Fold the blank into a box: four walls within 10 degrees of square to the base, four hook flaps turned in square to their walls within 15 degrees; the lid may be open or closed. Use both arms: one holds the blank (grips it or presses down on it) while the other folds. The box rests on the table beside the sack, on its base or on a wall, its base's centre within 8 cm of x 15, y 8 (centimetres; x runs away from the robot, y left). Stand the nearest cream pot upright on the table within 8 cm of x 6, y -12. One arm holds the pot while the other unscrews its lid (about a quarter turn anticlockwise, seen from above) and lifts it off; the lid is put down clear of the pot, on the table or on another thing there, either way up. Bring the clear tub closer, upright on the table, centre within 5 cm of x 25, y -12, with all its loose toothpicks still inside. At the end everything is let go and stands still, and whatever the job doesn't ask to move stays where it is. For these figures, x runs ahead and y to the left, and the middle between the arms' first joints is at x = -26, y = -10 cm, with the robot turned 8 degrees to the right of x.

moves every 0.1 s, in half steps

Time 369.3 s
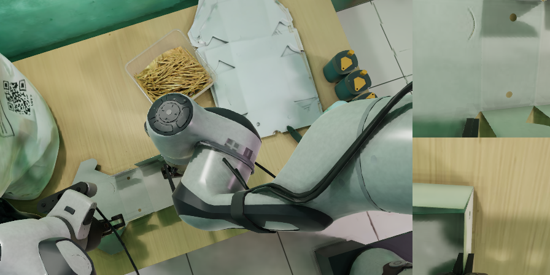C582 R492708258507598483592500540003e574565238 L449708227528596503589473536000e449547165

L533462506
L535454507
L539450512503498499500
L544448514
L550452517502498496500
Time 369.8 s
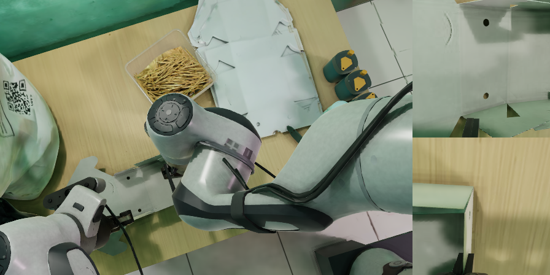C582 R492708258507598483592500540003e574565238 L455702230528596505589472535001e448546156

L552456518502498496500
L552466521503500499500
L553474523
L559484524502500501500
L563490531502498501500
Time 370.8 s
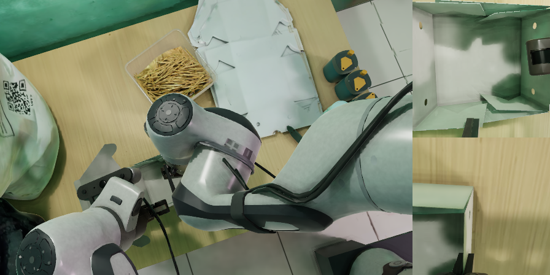C582 R492708258507598483592500540003e574565238 L474696237531594513588467534001e448546154

L541528517495500504500
L528526515495500504500
L515522515495502504500
L506518514495502504500
L501514514495502504500
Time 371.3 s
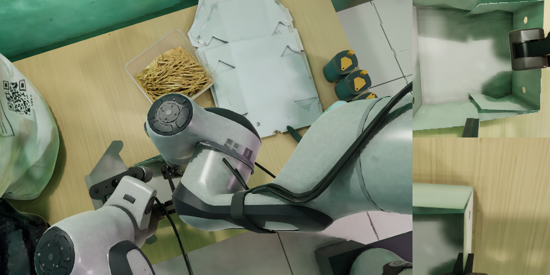C582 R492708258507598483592500540003e574565238 L478697238531594513588467534001e450546158

L501514514
L502514513
L503514511
L503514506
L502510501
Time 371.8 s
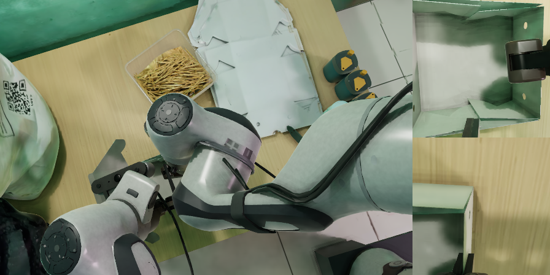C582 R492708258507598483592500540003e574565238 L479698240529595512589469534001e453546160

L501506498
L502502496
L503498495
L503496495
L500494496
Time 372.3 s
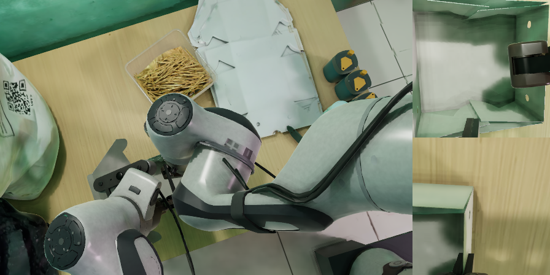C582 R492708258507598483592500540003e574565238 L479699240528595510589470534001e454546162

L500494496
L500494496
L500494496
L500494496
L500494496
L500494496
L500494496
L500494496
L499494497
L499496497
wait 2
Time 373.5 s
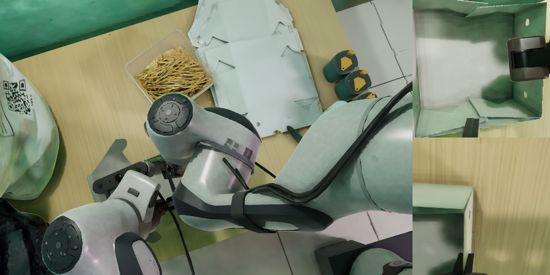C582 R492708258507598483592500540003e574565238 L479699239529595511589469534001e453546161

hold
hold
hold
R498490499 L495482502
R496482498 L490464502497500501500
R472480492 L463458494
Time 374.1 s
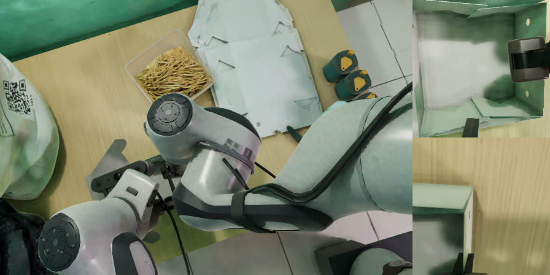C582 R491707258507598483591500540003e574565238 L477697239529595509590470533001e452546159

R452478488 L440458484496494498500
R423482480 L410474473494494499500
R399490472 L393490462488494501500
R392502468 L391502463486496501500
R398512471 L397508468485496503500
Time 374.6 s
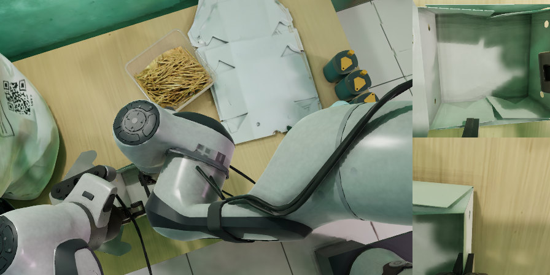C582 R478703254506599484591501542003e569567238 L460694234529596505589471536001e447546149

R426524486 L421512479485500503500
R450532496 L440512489485500503500
R474528502 L463508501489502503500
R486520504 L476508508491502504500
R491512504 L483508511493502505500
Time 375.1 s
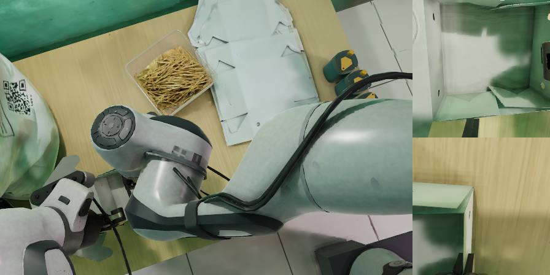C582 R471707252506598482591502542003e564573240 L452694230530595500588472538001e446546148

R494506503 L485510512495502506500
R495504502 L485510512495502506500
R496504500 L485510512495502506500
R496504500 L485510510493500505500
L490512506493500505500
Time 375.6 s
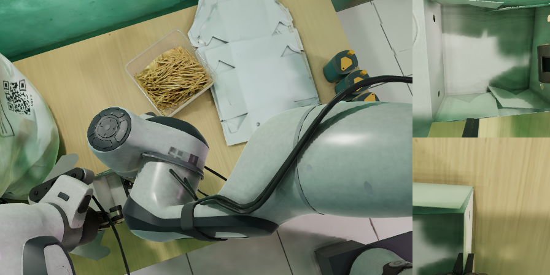C582 R470707252507598484592500540003e563573240 L451694231529596499589473537001e447546149

L494510503494500503500
L497508501
L503502499
L507498499
L509494500
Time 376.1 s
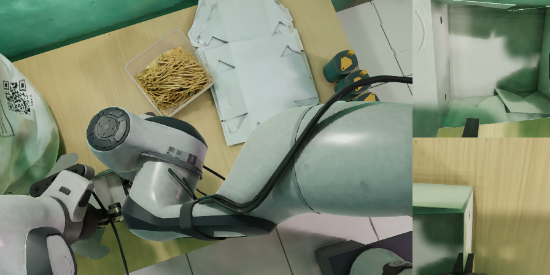C582 R470707253507598484592500540003e562573240 L449696232527596496590476537001e448546154

L507494499
L507494499
L505494498
L505494498
L505494498
L505494498
L505494498
L504494497
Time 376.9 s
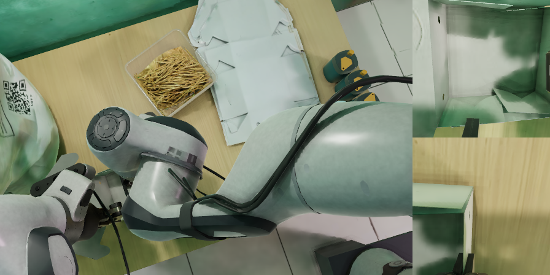C582 R470707253507598484592500540003e562573240 L450696232527596496589476538001e448546153

L504496497
L502498496
L500502496
L500502496
L499502497
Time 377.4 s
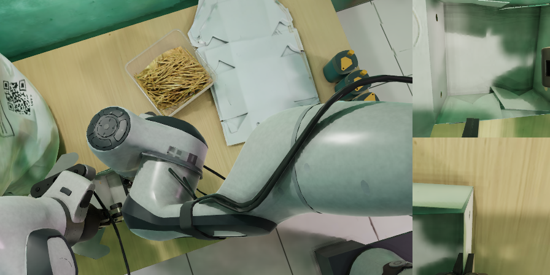C582 R470707253507598484592500540003e562573240 L451695231528596497589475538001e447546152

hold
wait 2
R501502498 L498506499
R501504498 L501512498
R501504498 L510516503503500499500
R501504498 L519518508504500497500
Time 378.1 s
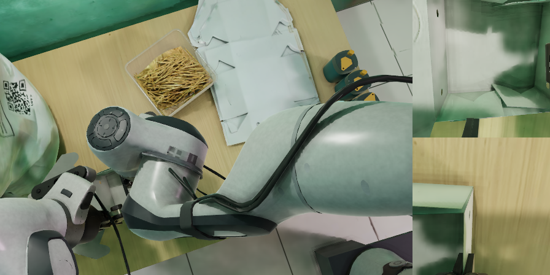C582 R470707253507598484592500540003e562573240 L451696231528596496589475538001e447546152

R501504498 L528520515505500494500
R501504498 L534520518506500492500
R501504498 L530522520506500492500
R501504498 L524524519505500491500
R501502498500500500537 L512524515
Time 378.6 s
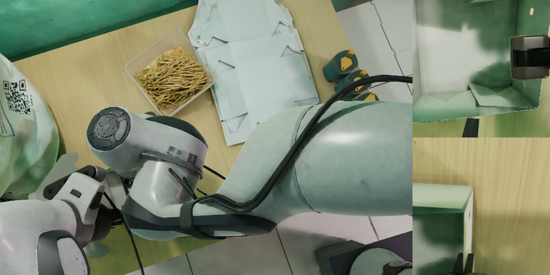C582 R470708253507598484592500540003e562573240 L458696232534594500587469538001e447546153

R499500497500500500537 L500524513
R499500497500500500537 L492524511
R499498497500500500525 L489522512
R498482499500500500513 L489522512
R500464500 L489522512
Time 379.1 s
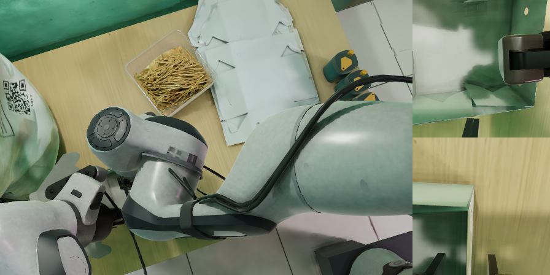C582 R470707253507598483592500540040e563573240 L459696233535594501586467538001e447546154

R500428504 L490522511
R503392508 L492518507
R519378510 L493514505
R537376506 L495508504
R575398503500502500500
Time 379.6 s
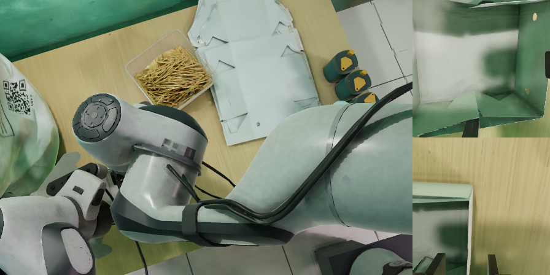C582 R471692256507599485592499540040e568567235 L457699234534594500587469537001e449546159

R610420501
R656446500502506501508 L504494497
R685460500504508502508 L504494497
R701466504507510504515 L504494497
R707468505510510503508 L504494497
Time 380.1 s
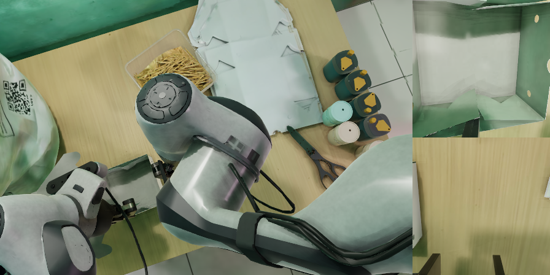C582 R496685258507598483592500538051e581554221 L457700234533594499587469538001e449546160

R707466507512510504514 L504494497
R704464508513512505508 L504494497
R699462512515512506514 L502478496
R696460515517512507508 L502464496
R690460516516512508510 L493438496506500501500
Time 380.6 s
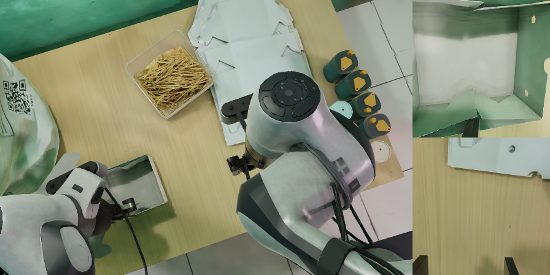C582 R533682261508599487594497534068e591547195 L457698235534594500587469537001e448546158

R685460514515512510500 L484416496509500505500
R681460512514512512500 L484416496509498505500
R678462510511512513500 L488426489510498503500
R674470508511512513500 L493454483505498503500
R673478510511510513500 L496478478e508504446
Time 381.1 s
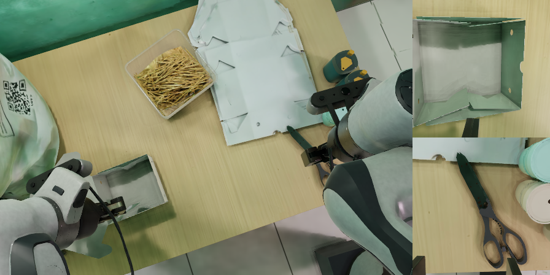C582 R568679264505600491596497528072e598548175 L455686237534594506587466535001e446547144

R669502514511508510500 L498494478497498505500e513502471
R664522519510506507500 L497502480495498506500
R640536522511504506500 L498502483495498504500
R616544520506502505500 L497502485495498504500
R578536519504500505500 L498500487
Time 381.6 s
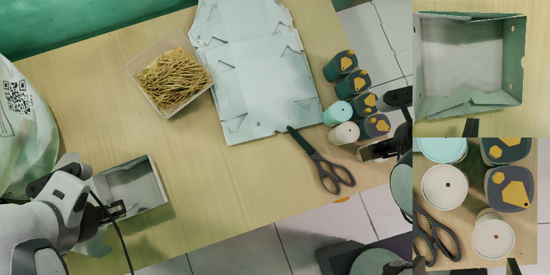C582 R597684267503600495597498524072e597549172 L455686235533594505588467535001e447547141

R552528518 L497498489
R526516516 L497496494
R511506513 L499496497
R504498514 L501496498
R501492514
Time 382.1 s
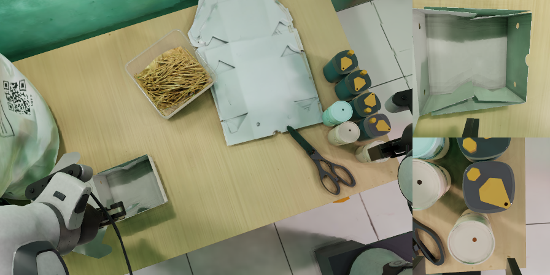C582 R602688268503600495597499524072e598548178 L454686234531595505588469536001e448547140

R501492512
R498492508
R497494505
R494496503
R493498501
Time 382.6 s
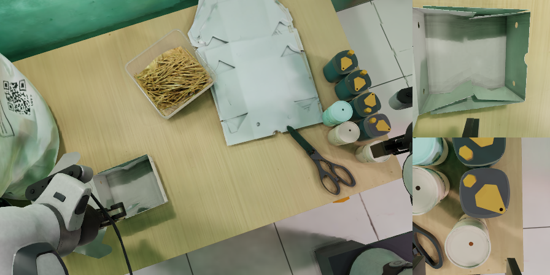C582 R602687269501600496597499524072e598548178 L455686234532595505588469536001e447547140

R496500498
R496500498
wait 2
L494510511
L489518521502500501500
L481536540504498502500
L472552558
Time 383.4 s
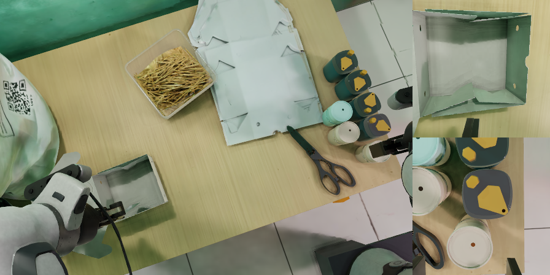C582 R602687269501600496597500525072e599548178 L454686235531595506588468536001e447547142

L475574557505500503500
L476590551
L478594538
L478590529499502506500
L481568519499502506500
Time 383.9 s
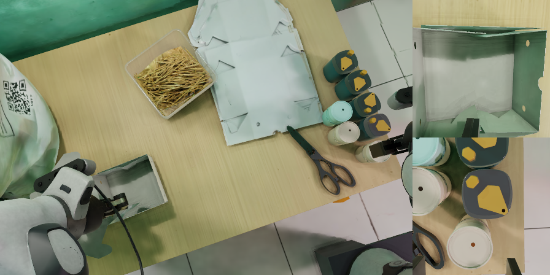C582 R602687269501600496597500525072e599548178 L453697239533594508587467536001e448546157

L484546514499502506500
L486528509
L488516505
L492514503
L492514498
L495514493
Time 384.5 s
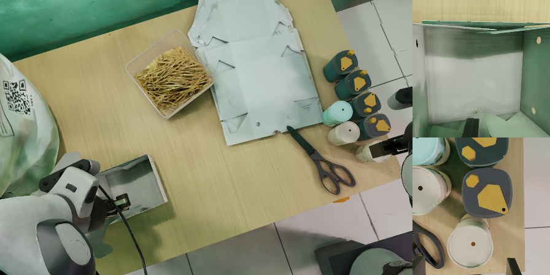C582 R602687269501600496597500524072e599548178 L453700238532595506588468536001e450547162

L497512489505498503500
L499510486505498503500
L501508485505500503500
L502504492505500503500
L501502498506500501500
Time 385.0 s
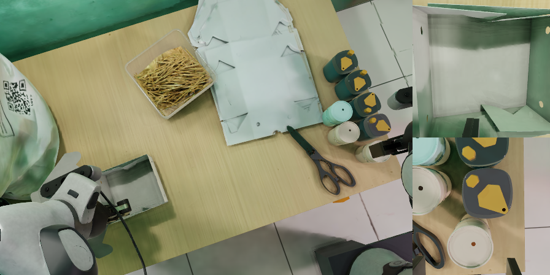C582 R602687269501600496597500524072e599548178 L453702235531595505588469536001e450547162

L501500503508500502500
L500500504508500502500
L500500504508500502500
L500500504506500501500
hold
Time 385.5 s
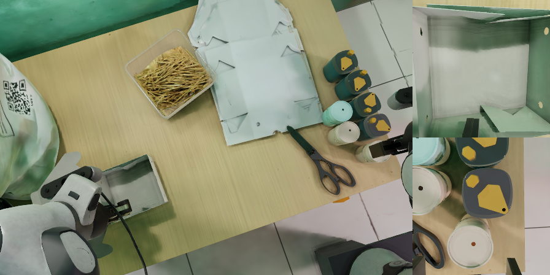C582 R602687269501600496597500524072e599548178 L453702235530595507588469536001e450546161

hold
L495494509
L491486518
L491462518
L491440518
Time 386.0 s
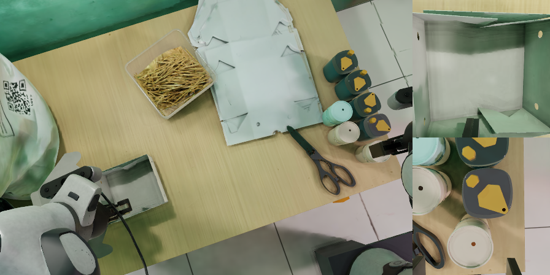C582 R602687269501600496597500524072e599548178 L453700237530595509589469535001e449546158

L497422505
L506410492
L509422482
L509438473
L503466472495496502500e515506433
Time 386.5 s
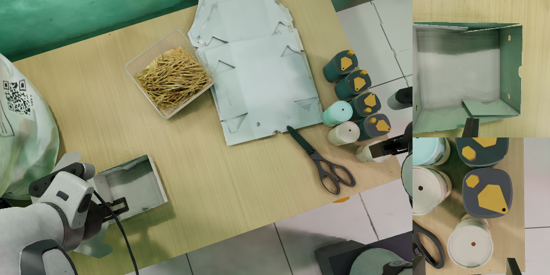C582 R602687269501600496597500524072e599548178 L456687238532594511588466534001e447547143

L497486476494498503500e514504465
L490498481493498505500
L490502485490498506500
L489502487491498504500
L489502490491498504500
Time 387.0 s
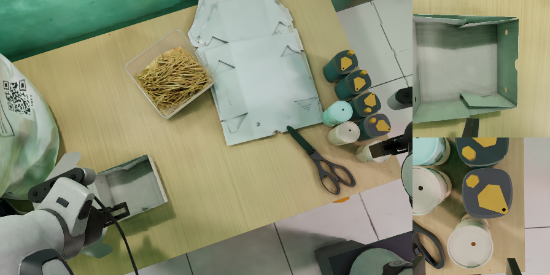C582 R602687269501600496597500524072e599548178 L456686236532594511588466534001e448547138

L489502492491498504500
L491500495494498503500
L495498502
L497498505
L499498506
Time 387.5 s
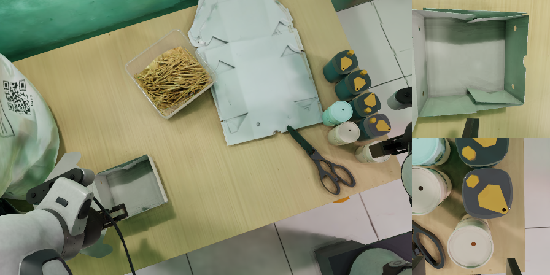C582 R602687269501600496597500524072e599548178 L455686234530595509588469536001e449547138

L500498504
L499500502
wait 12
L500514500497500501500
L500526500493500501500
L496546498490500502500
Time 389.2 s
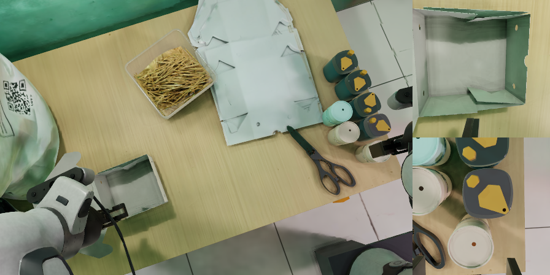C582 R602687269501600496597500524072e599548178 L455687234530595507588470536001e449547140

L493562501486502501500
L486562504487502502500
L480558508488500501500
L485540512
L491524513
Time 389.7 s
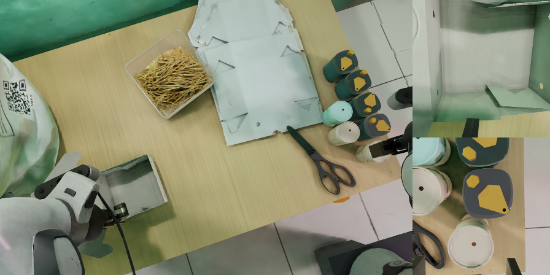C582 R602687269501600496597500524072e599548178 L452696231528596497589476539001e450546153

L501510516
L505502516506500497500
L508498515509500496500
L506498514509500496500
L506500510506500497500
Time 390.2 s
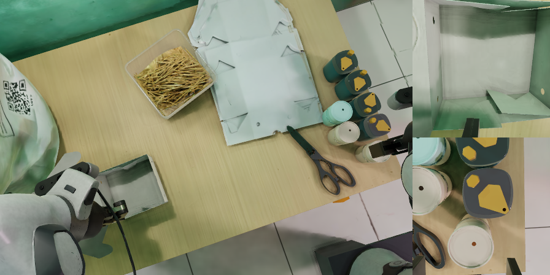C582 R602687269501600496597500524072e598548178 L452697233528596498589475539001e450546155

L504500505
hold
hold
hold
hold
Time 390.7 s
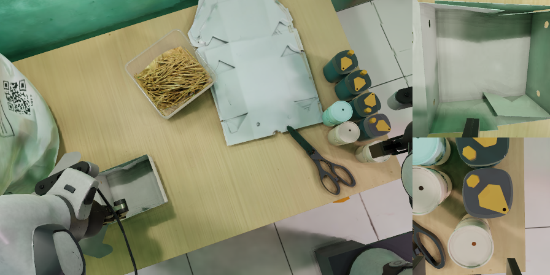C582 R602687269501600496597500524072e598548178 L452697234529596499589474538001e450546156

L499502497
L499502497
hold
L499502497
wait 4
L506504501
L512508502502500496500
L520512506
L526514507503500495500
L528514508501500494500
L529512506501500494500
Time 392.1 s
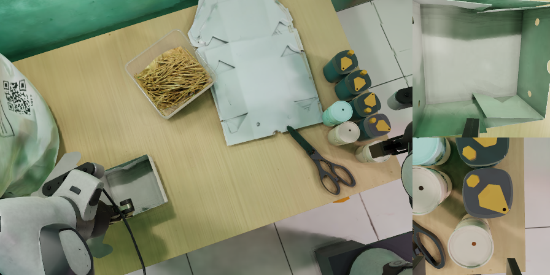C582 R602687269501600496597500524072e598548178 L456698234532595501587470538001e450546158

L520508506
L511504506
L504500505
L502498505
L502498505
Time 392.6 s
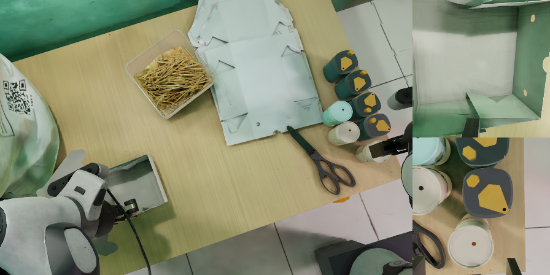C582 R602687269501600496597500524072e598548178 L458699234533594501587469538001e450546159

L502498505
L502498505
L502498505
L502498505
L500498504
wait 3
